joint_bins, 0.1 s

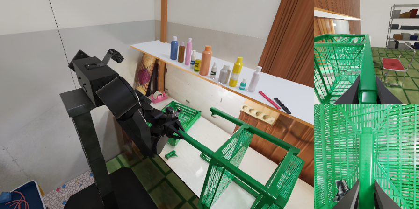R joints -21 -1 31 -70 -28 -13 62, 462 8 83, 30 36 -88, 25 -92 -29, 20. L joints 43 11 -90 94 40 17 -12, 215 -347 385, 10 -99 0, -99 -10 0, 20. Camera -181 -690 900, 49 66 -56, 80 -59 0

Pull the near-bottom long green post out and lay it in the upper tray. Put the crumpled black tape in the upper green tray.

127 129 133 130 128 125 126 0 128 128 128 128 128 128 128 0
